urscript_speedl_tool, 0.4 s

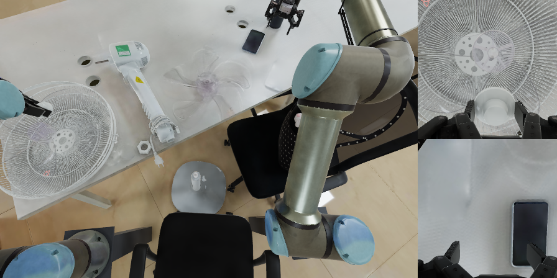R 335 646 777, 0 100 0, -91 0 41, 87. L -528 598 328, 12 98 16, -81 0 58, 56. Camera 767, 4 93 36, 100 -4 0

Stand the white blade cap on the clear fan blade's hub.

speedl(in_tool([0.000, 0.000, 0.000, 0.00, 0.00, 0.00]), a=5) # right
rq_move(0) # right
speedl(in_tool([0.045, 0.000, 0.001, 0.00, 0.00, 0.00]), a=5) # left
rq_move(211) # left
